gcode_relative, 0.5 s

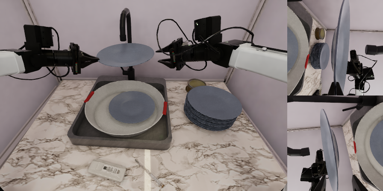R 455 -66 322, 52 79 -33, -17 -28 -94, 37. L 449 188 305, 46 -86 -23, 12 -20 97, 3. Camera -79 1 563, 77 -1 -64, 0 -100 2

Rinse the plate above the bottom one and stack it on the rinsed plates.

T1 G91 G1 X0.2 Y0.4 Z-1.2 A0.0 B0.0 C0.0 S38.0
T2 G91 G1 X-0.2 Y-0.6 Z-0.1 A0.2 B0.0 C-0.1 S0.0
